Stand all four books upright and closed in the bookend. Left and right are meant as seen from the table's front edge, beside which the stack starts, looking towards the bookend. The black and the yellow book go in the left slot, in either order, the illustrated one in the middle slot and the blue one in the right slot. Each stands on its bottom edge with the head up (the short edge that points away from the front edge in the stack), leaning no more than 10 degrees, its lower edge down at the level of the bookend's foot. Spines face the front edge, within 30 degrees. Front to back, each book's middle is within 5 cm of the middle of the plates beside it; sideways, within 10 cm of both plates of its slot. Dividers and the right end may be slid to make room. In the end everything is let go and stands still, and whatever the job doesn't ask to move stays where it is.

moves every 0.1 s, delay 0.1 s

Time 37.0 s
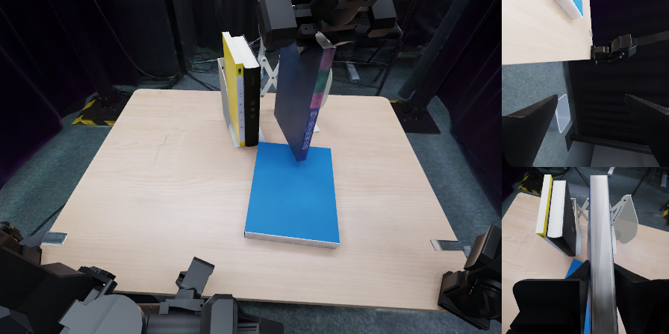C550 R522550356484582555597501526016 L506604264596529506529405492085

L491529509493496504500
L496513505497498502500
L498505502
hold
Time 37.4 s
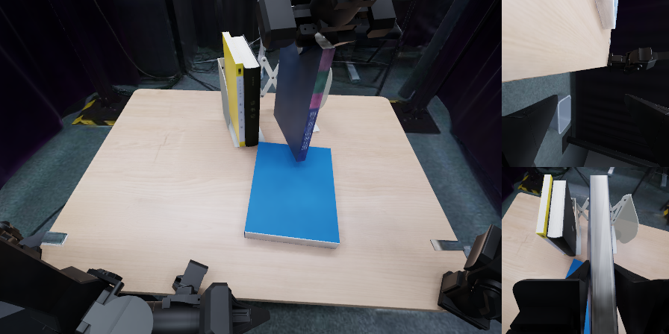C550 R522550356484582555597501526016 L503613267594533509533406503085

hold
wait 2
R498500506
R497501511
R494504523
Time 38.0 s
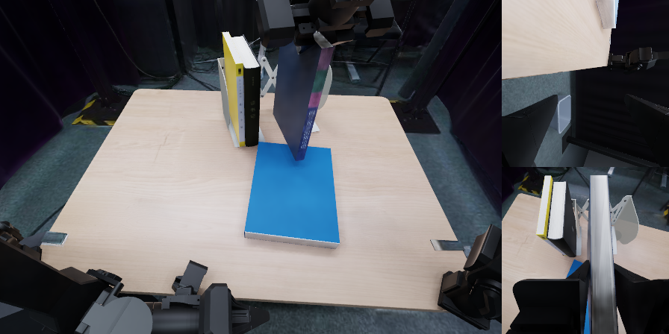C550 R521550358484582555597502525016 L503613267594533509533406503085

R492506531
R490507536
R490506536
R491507532
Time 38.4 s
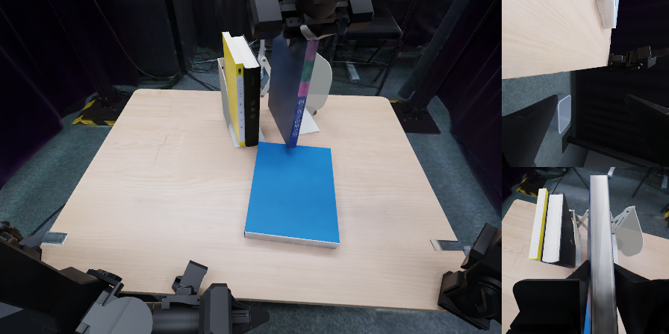C550 R518553370484582555597502525016 L503614267594533509533406503085

R492508528501499500490
R494511521
R496512516
R497513510
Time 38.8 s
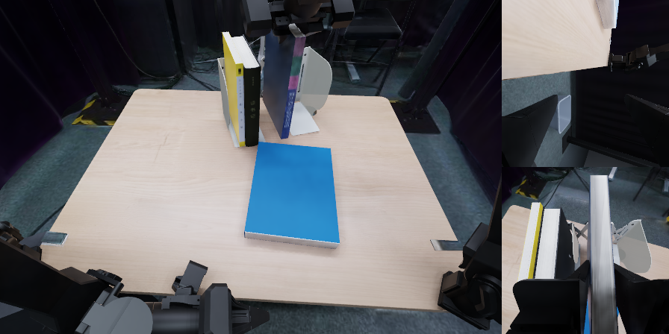C550 R515557380484582555597501526016 L503614267594533509533406503085

R497513507
R498513505
R499512504
R500511501
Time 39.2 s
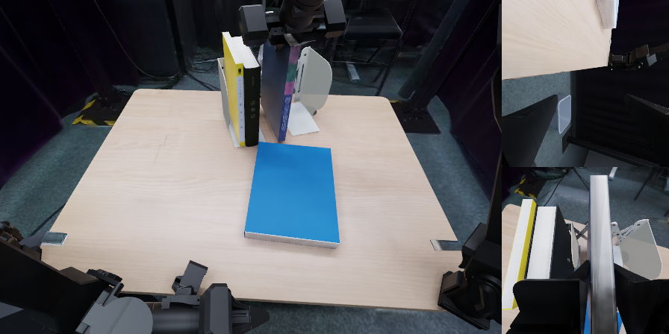C550 R514562383484582555597501526016 L503614267594533509533406503085

R500508500
R499506500
R500505500499500500490
R500505500499500499524
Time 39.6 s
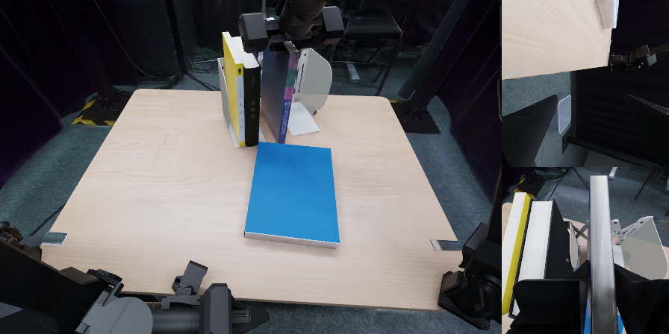C550 R514564383484582555597501526016 L503614267594533509533406503085

R500504500499500499524
R500504500499500499522
R500504499
R500503499
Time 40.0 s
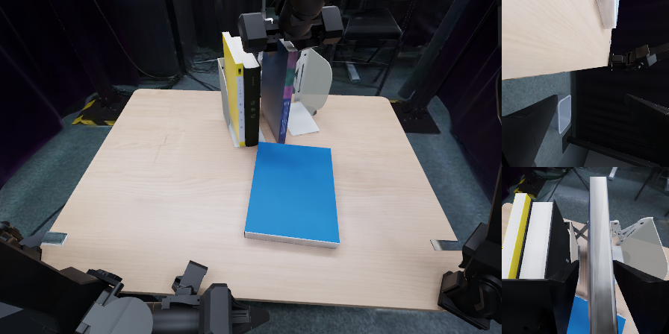C550 R514564384484582556597501526041 L503614267594533509533406503085

R500504499
R500503500
R500502499
hold
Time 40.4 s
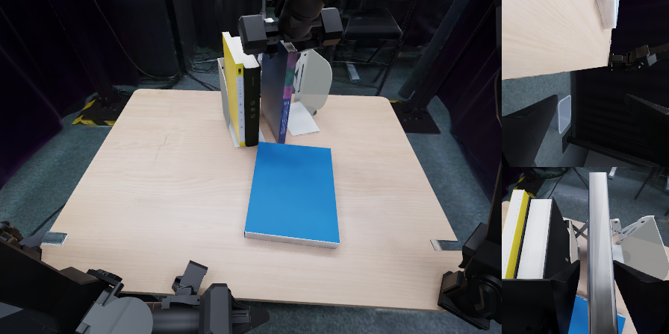C550 R514565384485582555597501526039 L503614267594533509533406503085

hold
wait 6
R501495496
R502491492
R504481483
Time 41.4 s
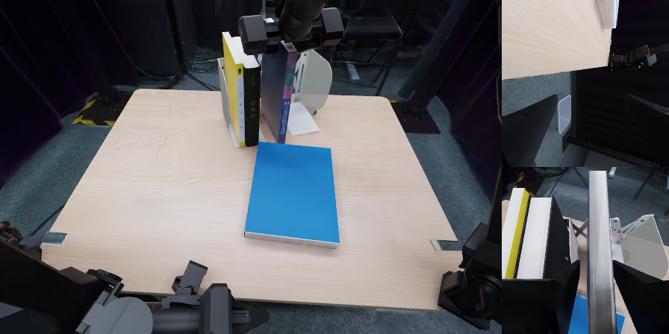C550 R515565383485582555597501526039 L503614267594533509533406503085

R506474476
R510472468500500503500
R514473464499499505500
R518492463496500506511
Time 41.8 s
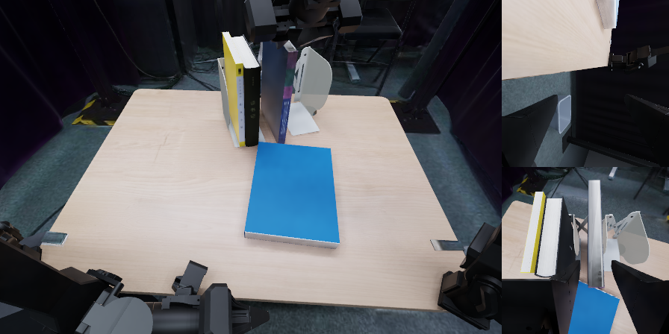C550 R518554372483582555596502526039 L503614267594533509533406503085

R521509463494501507511
R522535474492503505514
R522549485492505503505
R521560494493506499507
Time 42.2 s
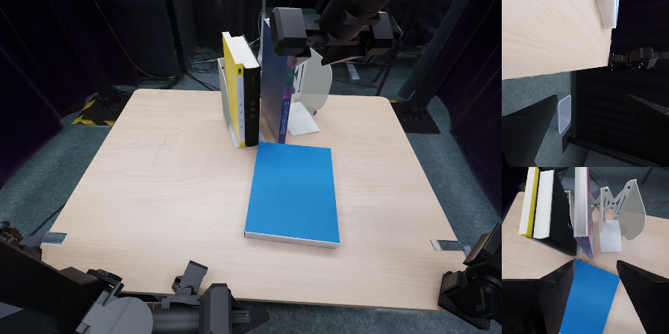C550 R526561360478585548597512523054 L503614267594533509533406503085

R519561499495505498500
R516560504500502495500
R515558506504499493500
R509550510507497493500
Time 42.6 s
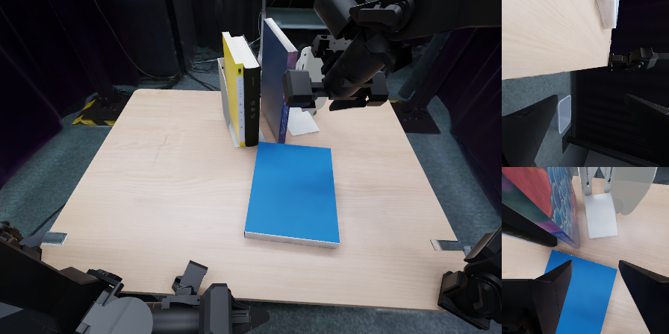C550 R534585359484588546598509517058 L503614267594533509533406503085

R504543513508496495500
R500533514505497497500
R497527515503499499500
R497518511
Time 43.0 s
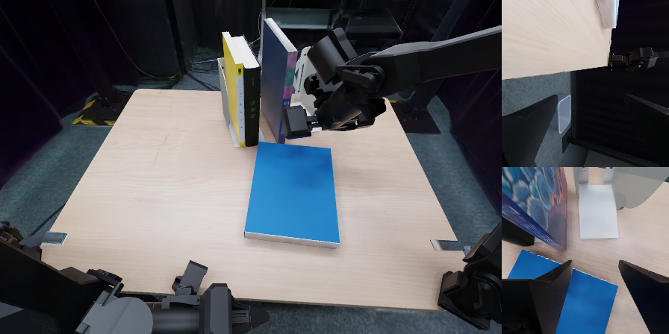C550 R536601364487585552597501522058 L503614267594533509533406503085

R498513507
R500506504
R500503502
hold
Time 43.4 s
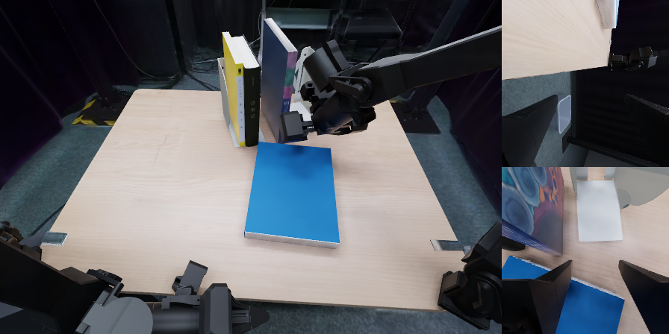C550 R535605366488584553598501522058 L503614267594533509533406503085

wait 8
R500504501
R500508502
R499514504 L500501501
R499519505
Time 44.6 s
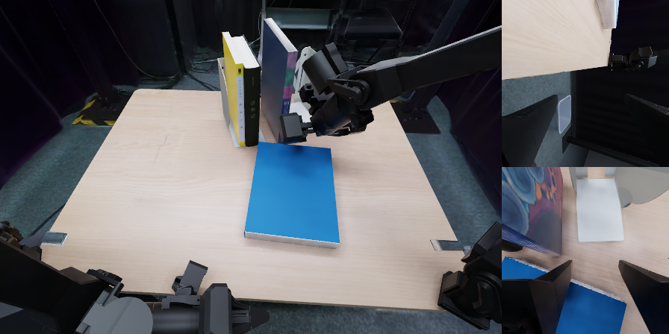C550 R535607367488584553598501522058 L503614267594533509533406503085

R499516502499501500500
R498512498499502500500
R497506493498505500500
R496503489497506500500
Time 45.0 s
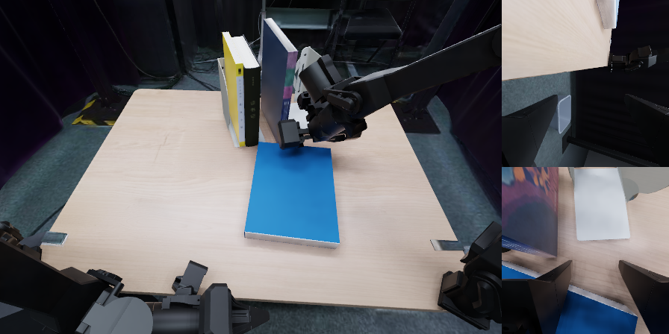C550 R535612368489584553598501520058 L503614267594533509533406503085

R495501484497507500500
R494502481496507500500
R494502480496508500500
R493501480496508500500
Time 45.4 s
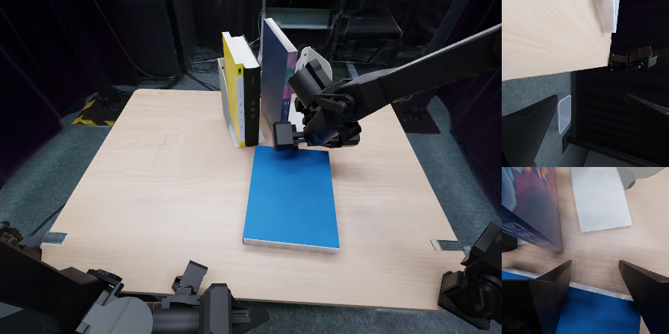C550 R533612363494585552600502509058 L503614267594533509533406503085

R494502479495508499500
R500500500500500500500
R500500500500500500500
R503503502
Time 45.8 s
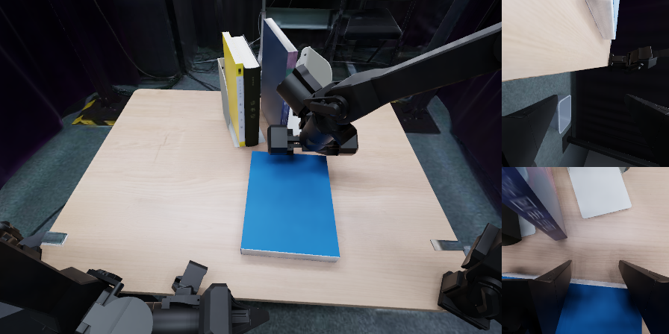C550 R532612359497587549600502503058 L503614267594533509533406503085

hold
hold
hold
hold
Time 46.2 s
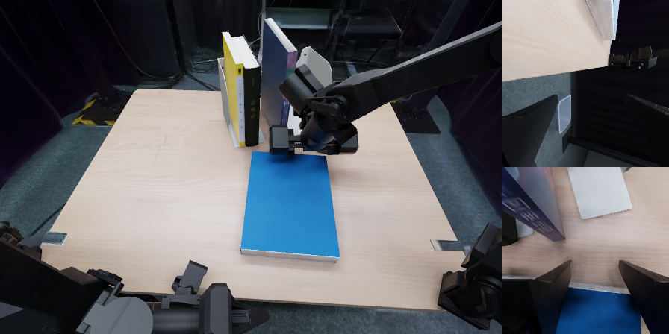C550 R532613359498588548600501502058 L503614267594533509533406503085

R500500498
R500500497499500500500
R499500495497501500500
R498500492495501500500
R497500491495502500500
R496501490494502500500
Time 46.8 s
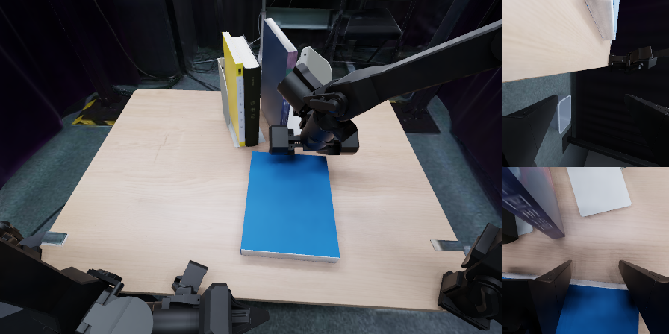C550 R532612358499589546600501501058 L503614267594533509533406503085

R496501489494501500500
R497501488493501500500
R497501489493501500500
R496500489493502500500
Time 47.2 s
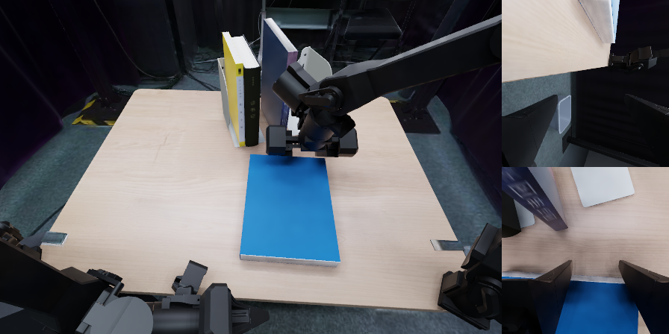C550 R531612354500592539600501498058 L503614267594533509533406503085

R496501487492501500500
R496501486491500500500
R495501486492500500500
R495500486492501500500
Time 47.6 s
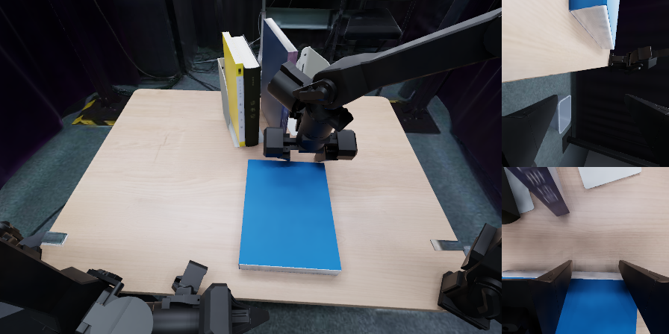C550 R529612350501596529600501496058 L503614267594533509533406503085

R495501484491500500500
R495501484491500501500
R495501483490499500500
R494501483490498500500
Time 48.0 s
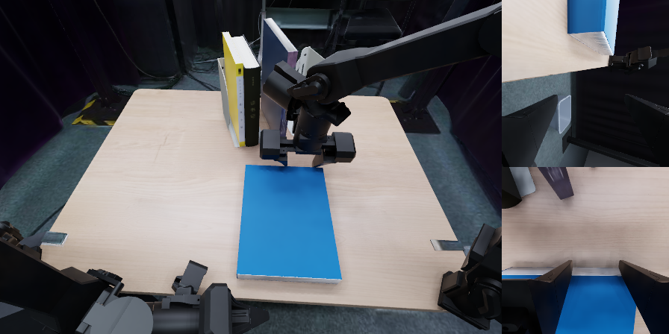C550 R527611345500598519600501496058 L503614267594533509533406503085

R495502482490498500500
R495502482490498500500
R495501482491498500500
R494501481491498500500
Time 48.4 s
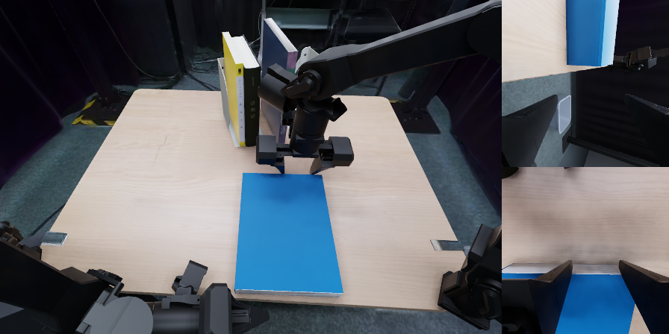C550 R525612339500600506600501498058 L503614267594533509533406503085

R494501481491498500500
R494500481491498500500
R494500481492497500500
R494500480493497500500
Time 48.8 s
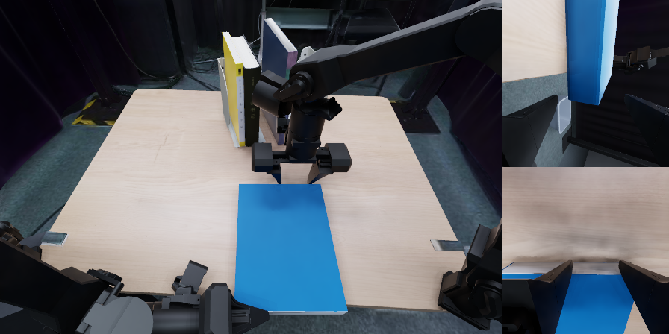C550 R523612332500600495600500501058 L503614267594533509533406503085

R495500481495498500500
R495500481496498500500
R496500481497498500500
R495500482497498500500
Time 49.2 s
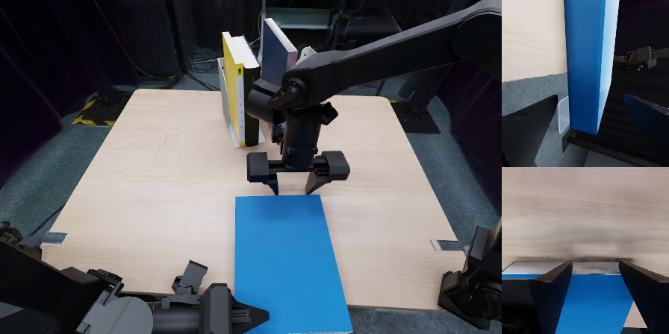C550 R521612325500599489600501504058 L503614267594533509533406503085

R496501481497498500500
R495500481498498500500
R496500482498498500500
R496500483
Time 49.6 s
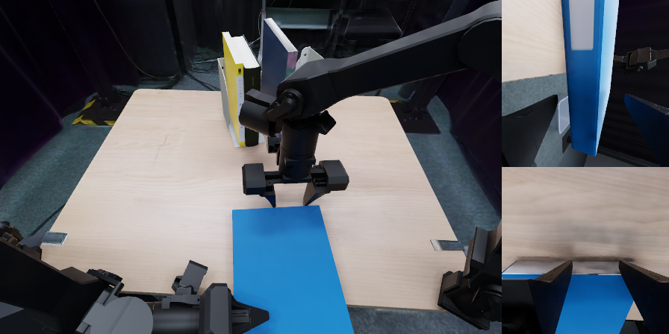C550 R519612318500599486600501507058 L503614267594533509533406503085

R497500488498499500500
R498500491
R499500495
R500500497
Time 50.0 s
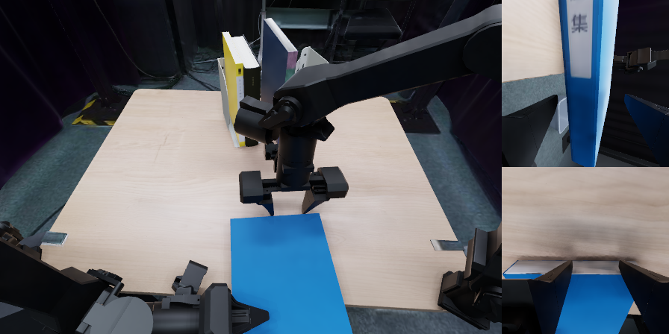C550 R518612314501599484600501508058 L503614267594533509533406503085

hold
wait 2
R500496502 L503499500
R501492506 L506499501
R504483510 L512498501
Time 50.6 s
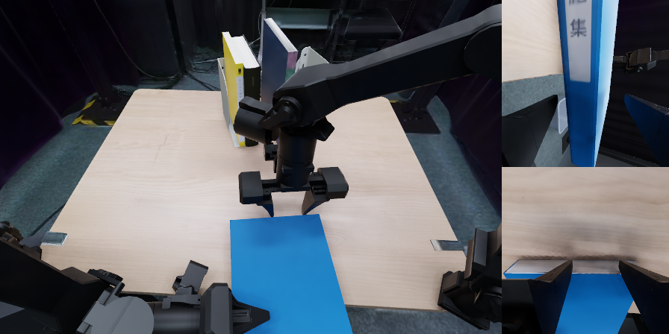C550 R518611314501599483600501508058 L504614267594533509533406503085

R508476513 L516499501
R513471512 L517495501500501499500
R517469509 L515492501
R516472506 L510483502500501497493
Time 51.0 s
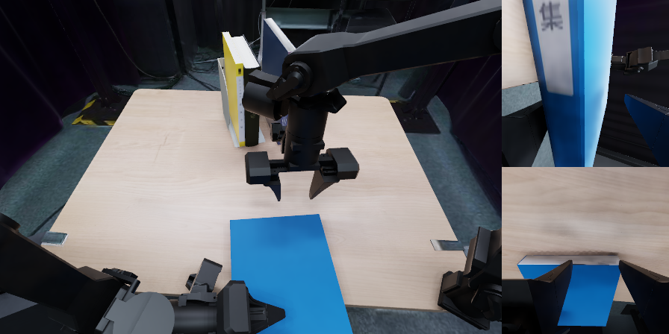C550 R522602318500598483600501508058 L509613268594533509533406503085

R513477506 L505477501501501496493
R507486504 L501477500501500495483
R503493502 L501477500500500494486
R501498501 L501486500500500498477
